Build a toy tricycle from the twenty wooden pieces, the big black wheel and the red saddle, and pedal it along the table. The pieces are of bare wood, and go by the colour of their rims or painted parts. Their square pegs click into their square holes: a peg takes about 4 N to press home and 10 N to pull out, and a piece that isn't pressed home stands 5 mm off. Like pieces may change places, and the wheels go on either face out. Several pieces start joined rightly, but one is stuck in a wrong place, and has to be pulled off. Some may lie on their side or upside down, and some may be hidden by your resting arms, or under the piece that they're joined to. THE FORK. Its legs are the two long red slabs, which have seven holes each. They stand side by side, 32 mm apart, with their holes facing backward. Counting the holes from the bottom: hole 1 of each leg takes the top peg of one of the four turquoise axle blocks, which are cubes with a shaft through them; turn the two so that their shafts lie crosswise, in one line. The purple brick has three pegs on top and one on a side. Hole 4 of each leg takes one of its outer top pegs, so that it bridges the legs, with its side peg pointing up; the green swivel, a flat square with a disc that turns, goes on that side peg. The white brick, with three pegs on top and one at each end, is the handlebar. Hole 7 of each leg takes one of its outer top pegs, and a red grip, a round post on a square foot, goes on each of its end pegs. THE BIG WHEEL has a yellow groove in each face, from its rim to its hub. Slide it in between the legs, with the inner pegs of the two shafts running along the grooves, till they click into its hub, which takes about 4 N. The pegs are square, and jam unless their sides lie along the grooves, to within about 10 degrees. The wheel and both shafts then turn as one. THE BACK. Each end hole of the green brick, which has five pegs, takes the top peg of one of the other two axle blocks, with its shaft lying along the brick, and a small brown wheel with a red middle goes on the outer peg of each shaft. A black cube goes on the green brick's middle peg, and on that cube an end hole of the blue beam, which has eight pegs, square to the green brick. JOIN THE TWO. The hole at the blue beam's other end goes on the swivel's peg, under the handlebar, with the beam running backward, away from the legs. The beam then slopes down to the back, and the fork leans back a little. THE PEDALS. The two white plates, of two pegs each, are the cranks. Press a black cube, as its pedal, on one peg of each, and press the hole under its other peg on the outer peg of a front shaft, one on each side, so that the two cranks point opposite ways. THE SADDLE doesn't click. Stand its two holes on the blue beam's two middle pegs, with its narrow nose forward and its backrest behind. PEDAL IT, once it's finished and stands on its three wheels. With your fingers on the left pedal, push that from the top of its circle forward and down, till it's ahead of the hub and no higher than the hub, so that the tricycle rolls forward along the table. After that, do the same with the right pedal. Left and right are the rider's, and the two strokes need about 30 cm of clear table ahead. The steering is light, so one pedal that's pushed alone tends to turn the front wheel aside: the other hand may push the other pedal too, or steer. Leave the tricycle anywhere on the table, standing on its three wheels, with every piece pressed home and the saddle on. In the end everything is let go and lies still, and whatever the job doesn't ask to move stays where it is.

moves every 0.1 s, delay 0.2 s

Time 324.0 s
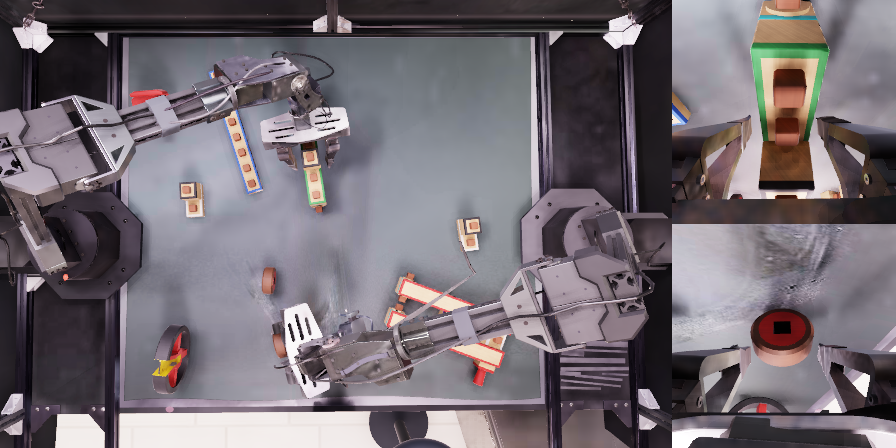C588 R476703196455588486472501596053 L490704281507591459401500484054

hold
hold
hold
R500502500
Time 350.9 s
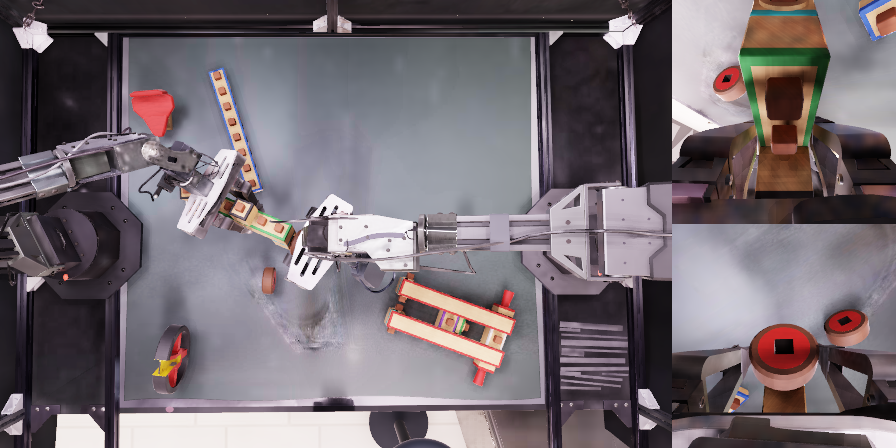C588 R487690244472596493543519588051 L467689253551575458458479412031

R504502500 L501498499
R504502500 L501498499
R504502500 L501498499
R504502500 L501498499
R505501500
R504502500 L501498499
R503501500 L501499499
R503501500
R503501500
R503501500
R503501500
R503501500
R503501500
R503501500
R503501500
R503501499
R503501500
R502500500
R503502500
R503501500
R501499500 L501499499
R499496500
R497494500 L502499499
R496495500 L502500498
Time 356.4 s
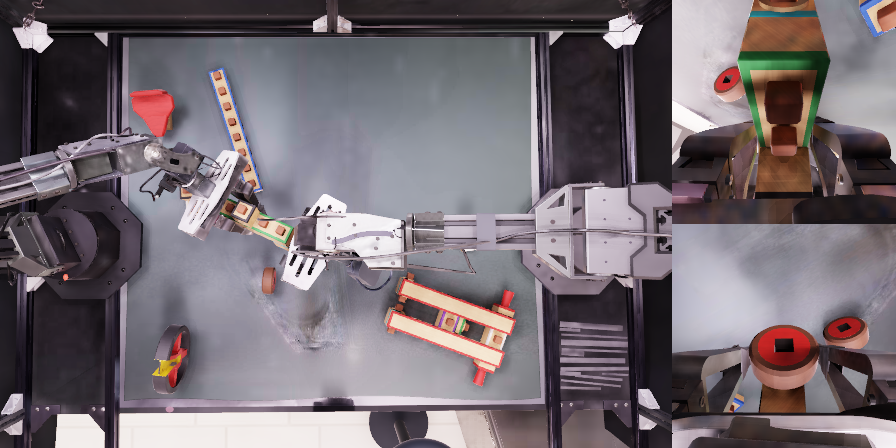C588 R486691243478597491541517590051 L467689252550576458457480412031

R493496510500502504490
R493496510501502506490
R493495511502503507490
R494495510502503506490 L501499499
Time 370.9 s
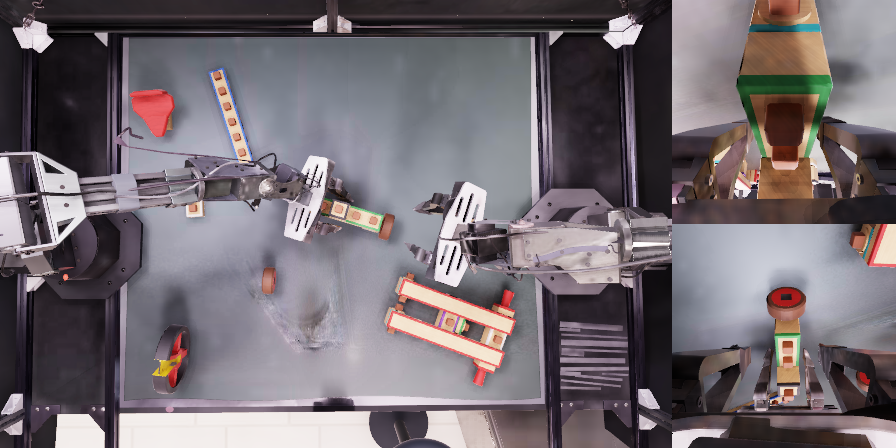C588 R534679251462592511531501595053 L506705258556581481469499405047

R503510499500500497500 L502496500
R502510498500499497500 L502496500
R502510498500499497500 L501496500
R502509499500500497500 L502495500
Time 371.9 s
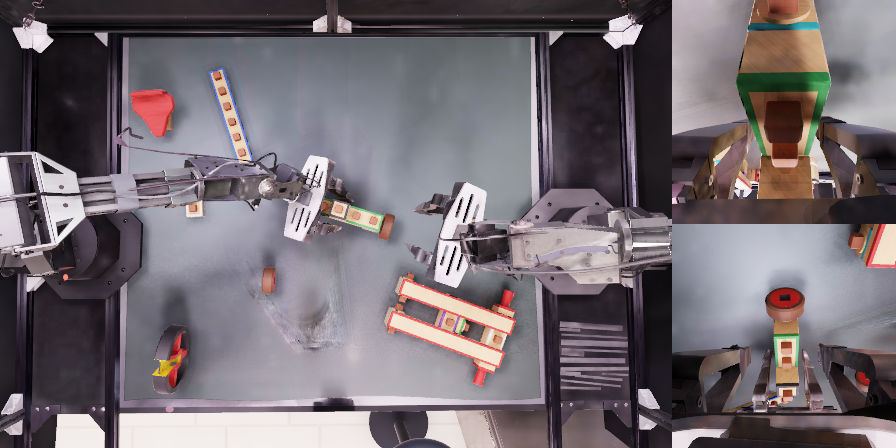C588 R534679251462592511531501595053 L506704258556581481469500405047

R502510498500500497500 L477471509499499501507
R502510499500500497500 L475470510499499501507
R502510499500500497500 L478474507502502500500
R502510499500500497500 L481478503504506499500
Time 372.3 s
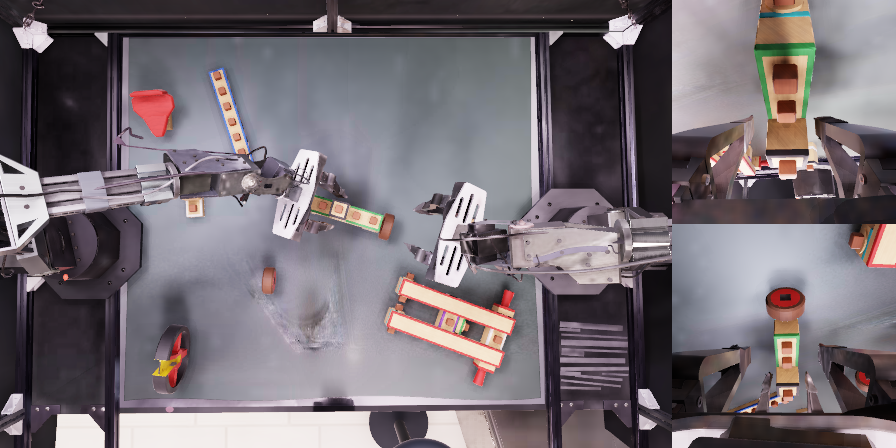C588 R534679251462592511531501595053 L503696258557580481468500405050

R502510499500500497500 L487485498507511498500
R502510498500499497500 L492489496510514498500
R502509499500500497500 L494492494511516497500
R502508499 L496492492511517497500
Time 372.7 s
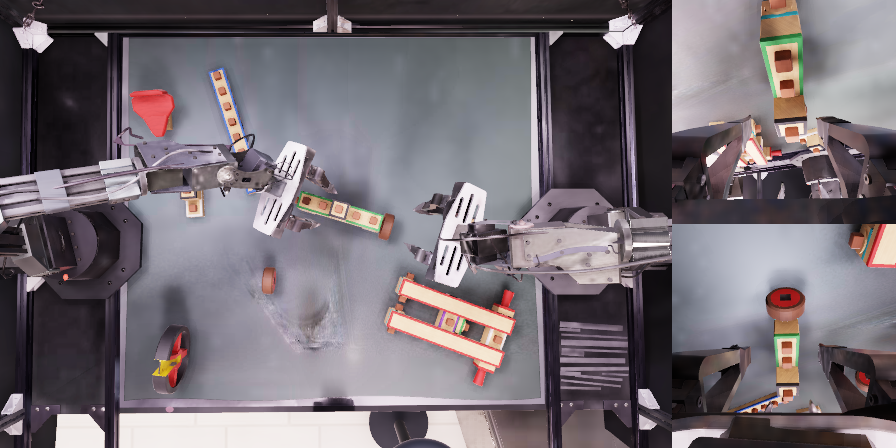C588 R534679251462592511531501595053 L497687259557580480459507409053

R502507499 L496492490511518497500
R502507499 L497492489511518497500
R502507499 L498490489512519496500
R502507499 L499489491512518495500
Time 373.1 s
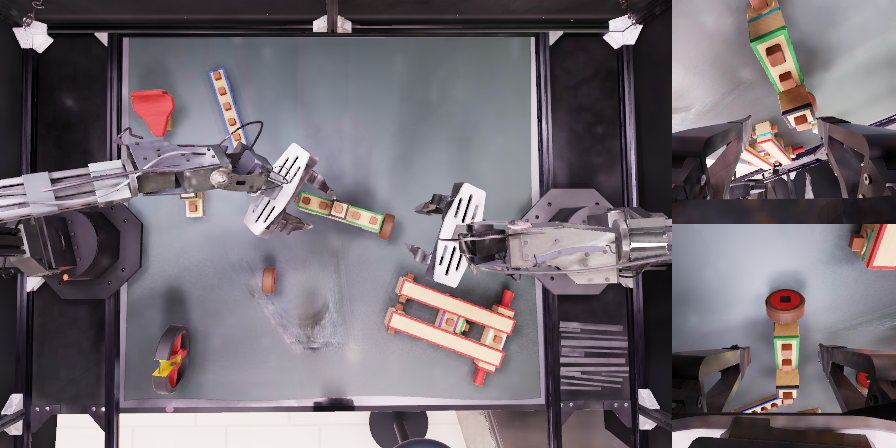C588 R534679251463592511531501595053 L495684257556580480442520421053

R502507499 L499489491512518495500
R502507499 L499489491511518495500
R502507499 L499490491512518496500
R502507499 L499489491512518496500
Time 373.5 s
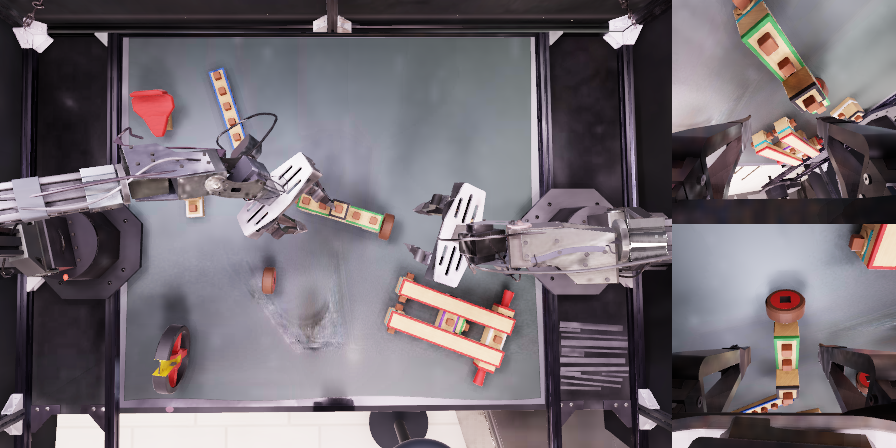C588 R534679251463592511531501595053 L495682255555581479429532437053

R502506499 L499490491512518495500
R501505499 L499490491512518495500
R502505499 L499491492512518495500
R501504499 L499491491512518496500
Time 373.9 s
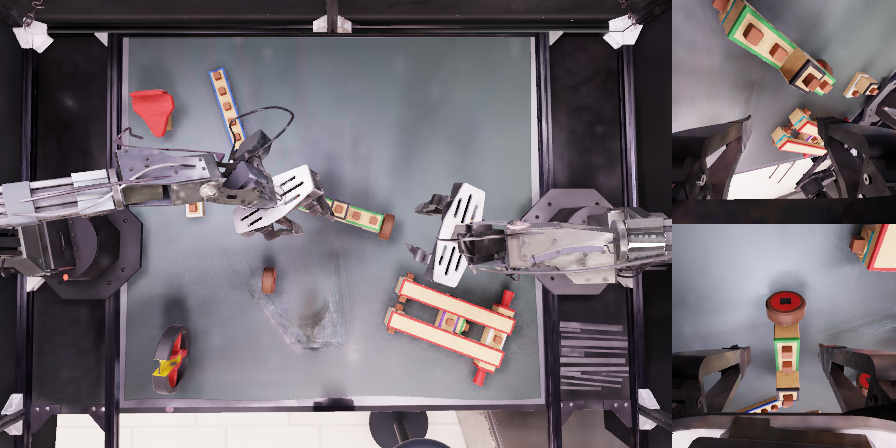C588 R534680251463592511531501595053 L494679252554581478419543460053

R501504499 L498492491512518496500
R501504499 L498491492512518495500
R501504499 L498492493512518495500
R501504499 L498493493511517495500
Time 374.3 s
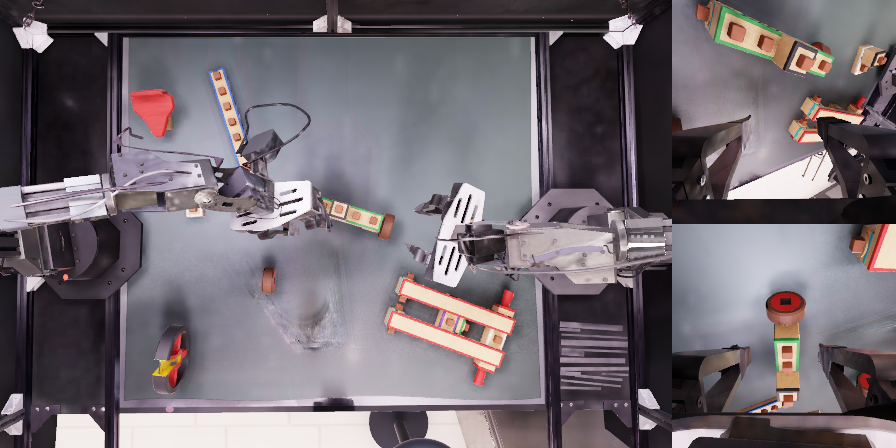C588 R534680251463592511531501595053 L493677250553582478415551484053

R501498499 L498493492511517496500
R501492499 L498494492512517496500
R501477499 L498493493512517495500
R499464499 L499494493511517495500
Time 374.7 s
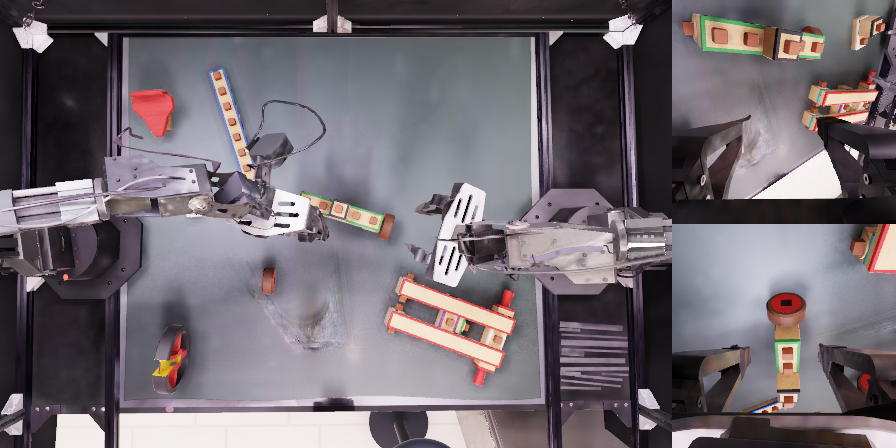C588 R535680251464593511531501595053 L492675248553582477417556509053

R498468498 L500495495508512497500
R491468500 L499497495507511498500
R485465502 L499496495508512497500
R483466503501498500500 L499495496508512496500
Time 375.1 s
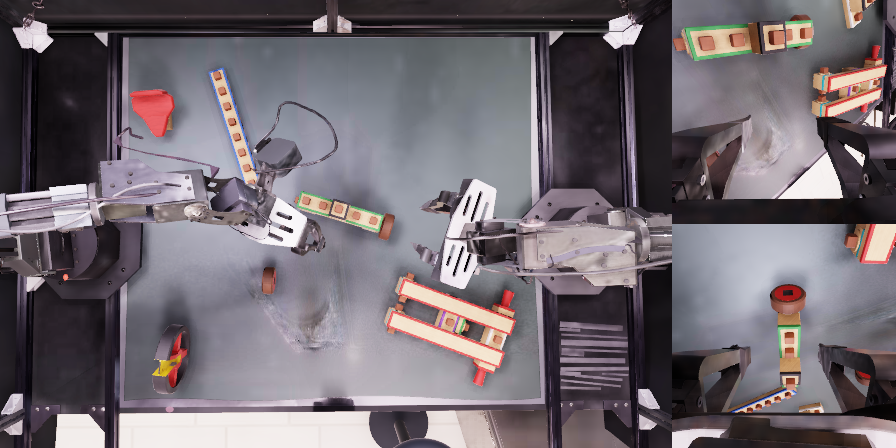C588 R535671251465593511531500595053 L491673246552583478424556533053

R476473507 L500495496508511497500
R468479510 L499497495508511497500
R462481512 L499497495508512497500
R474488509 L500496496506508497500
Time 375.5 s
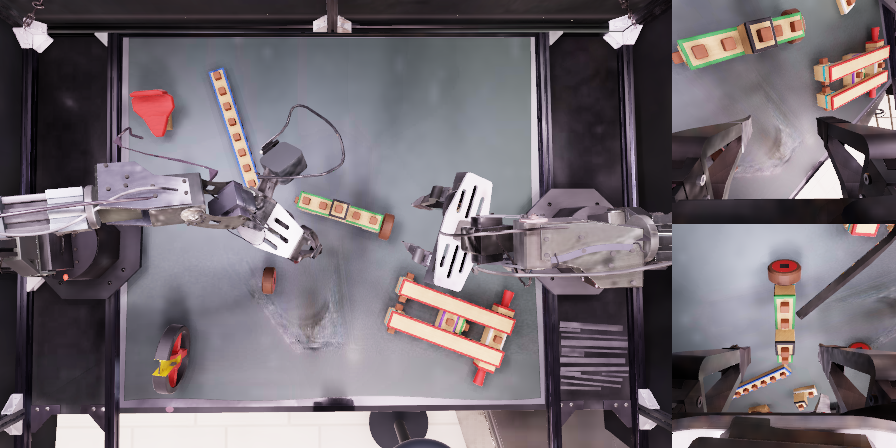C588 R529660252465593511529500596053 L490672245551583478431555547053

R472495509500499501500 L500497497506508498500
R466502510 L499498496507510498500
R459504513 L499498496508512497500
R471502509 L500497497505508497500
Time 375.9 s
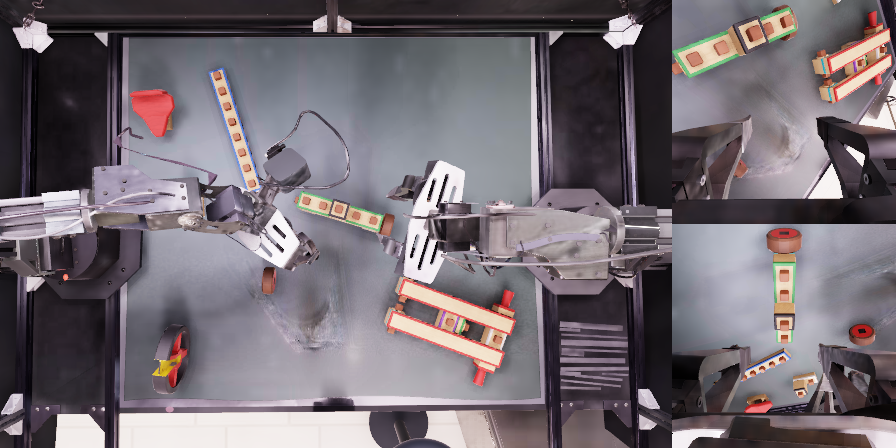C588 R519657255465593511529500596053 L489672244551583479438553558053

R475510508 L500497497505508497500
R473518508 L499497496507510497500
R473521509 L498498496508511498500
R480527507 L497500494509513498500
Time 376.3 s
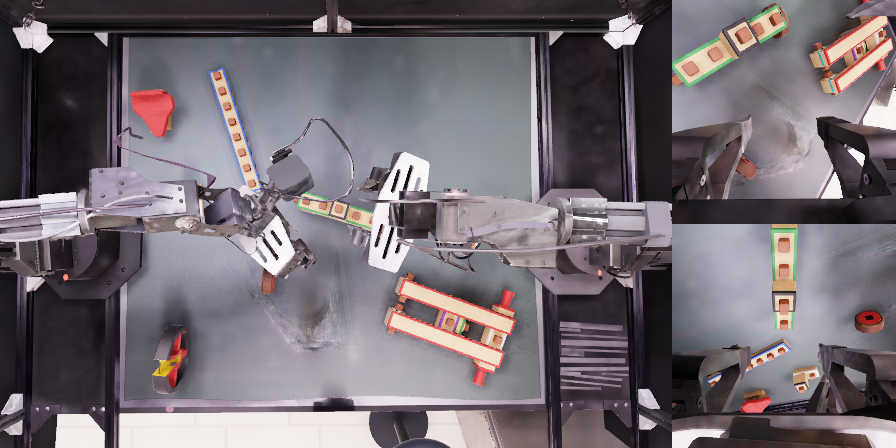C588 R510660257465593511529500596053 L489671243551583479445550567053

R487533504 L498499494509514497500
R493528502 L499498495507512497500
R497531502 L498500496508512497500
R500536502 L497500496509513497500
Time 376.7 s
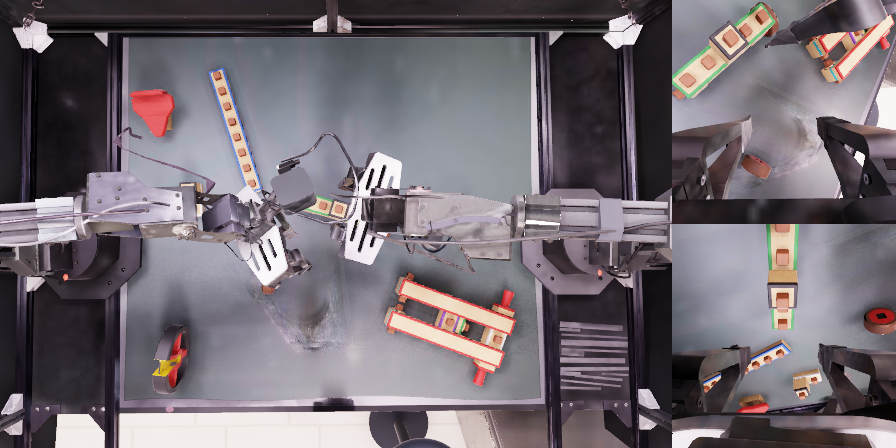C588 R503669259464593511528500596053 L488671242550584479458545579053

R500531502 L497500495507511498500
R500531503 L497501495508512498500
R501536502 L496502495509514498500
R501532502 L495502494511517497500
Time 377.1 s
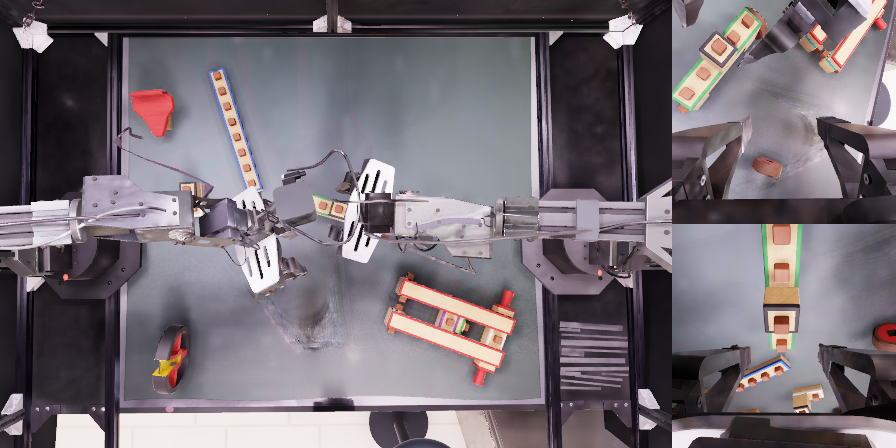C588 R502681259464593510528500596053 L488670240550584480472538588053

R501524502 L495503494511517497500
R501512502 L495503494511517497500
R501506502 L494504494511517498500
R501502501 L494504494511518498500
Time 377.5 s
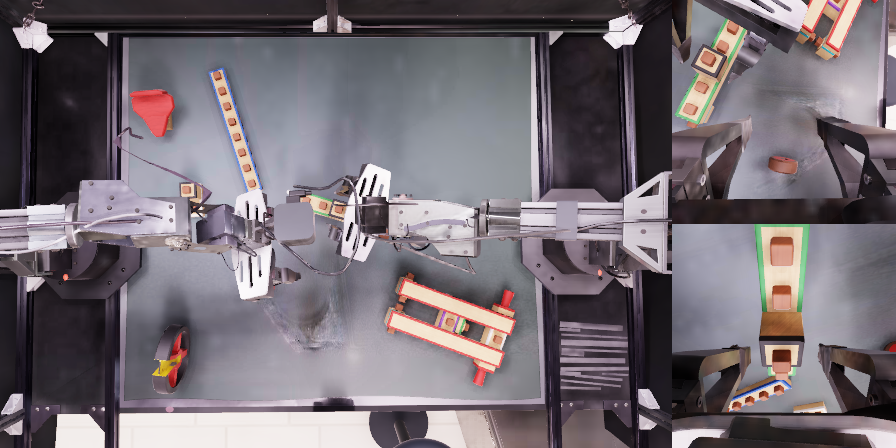C588 R502691259464593510528500596053 L486669239549585481492527596053

R501501502 L495505495511517498500
L494506495511517498500
L494505495511517498500
L494505494511517498500
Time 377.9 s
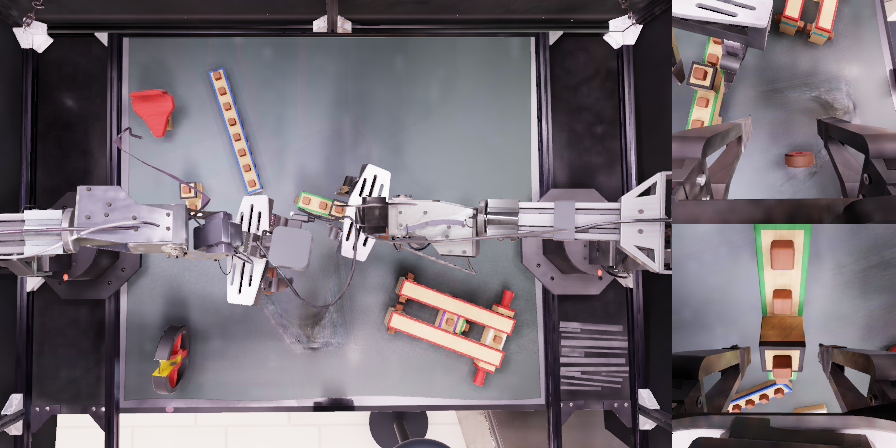C588 R502692259464593511528500596053 L485670238548586481511515598053

L495505494510517498500
L495505495510517498500
L494506495510517498500
L494507495511517498500
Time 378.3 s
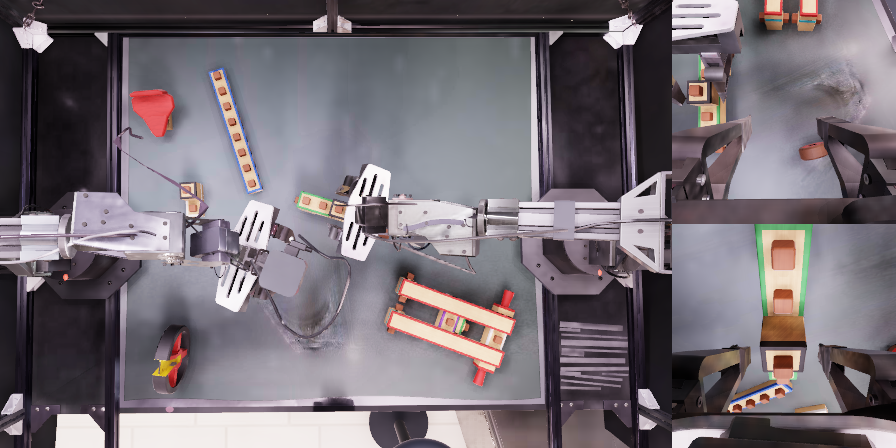C588 R502692259464593511528500596053 L484670236547586483532501595053

L494507495511518498500
L495506495510518498500
L495507496510517498500
L495507496510516498500
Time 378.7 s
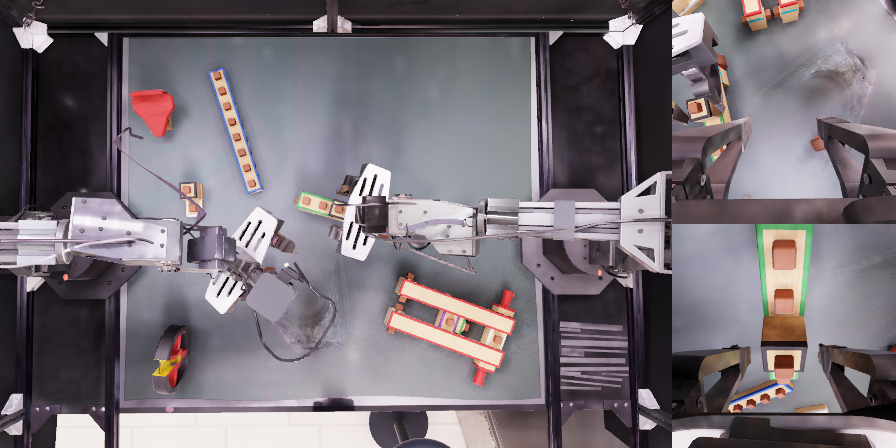C588 R502692260464593511528500596053 L482671235546587484552488585053

L495507495510517499500
L496508495510517499500
L495508496510517499500
L494509495510517499500
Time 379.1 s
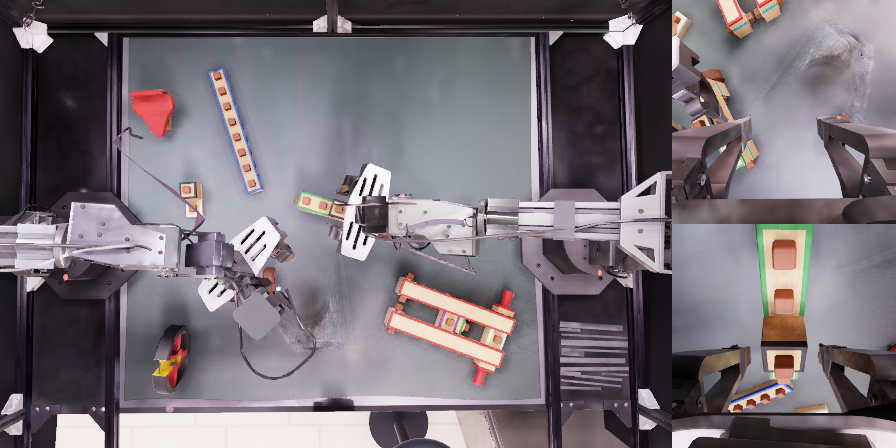C588 R502692260464593511528500596053 L481672234546588485570475567053

L495509496510517499500
L495509496510517499500
L495509496510517499500
L495509496510517499500
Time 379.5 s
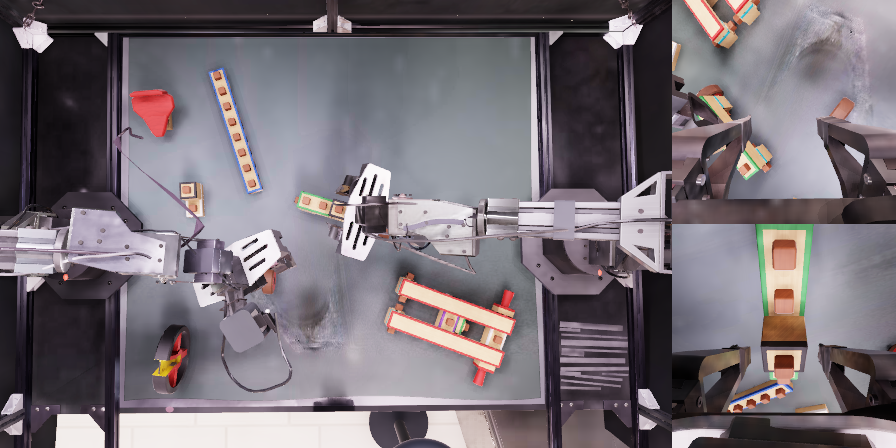C588 R502692260464593511528500596053 L480674233544589487582466547053

L495509496509517499500
L495509496509517499500
L495509496509517499500
L495510496509517499500
